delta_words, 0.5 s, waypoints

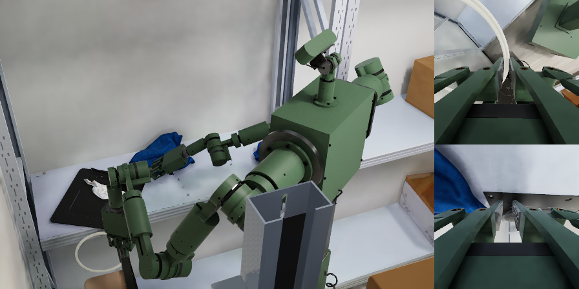R -299 1268 1624, -82 57 4, -5 0 -100, 18. L -307 1276 1200, 0 100 0, 96 0 -30, 9. Camera 1290, 0 56 83, 100 0 0

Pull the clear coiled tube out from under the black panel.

R right 3 up 18 away 2 tipaway 0 open 1 L up 28 away 4 tipaway 0 close 9
